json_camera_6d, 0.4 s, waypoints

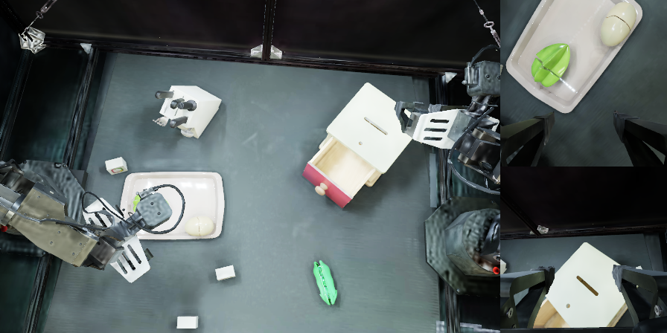R 299 -105 742, -24 -50 83, 95 4 29, 63. L -229 141 806, 8 11 99, 60 79 -14, 63. Camera 911, 1 -31 -95
{"right": {"position": [0.299, -0.105, 0.742], "rotation": [0.175, -0.868, -0.465, 0.955, 0.035, 0.295], "gripper": 0.063}, "left": {"position": [-0.229, 0.141, 0.806], "rotation": [0.797, -0.604, 0.001, 0.598, 0.789, -0.139], "gripper": 0.063}}

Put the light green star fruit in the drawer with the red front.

{"right": {"position": [0.317, -0.121, 0.722], "rotation": [0.218, -0.854, -0.472, 0.952, 0.080, 0.295], "gripper": 0.063}, "left": {"position": [-0.230, 0.120, 0.812], "rotation": [0.863, -0.499, -0.082, 0.476, 0.855, -0.205], "gripper": 0.063}}
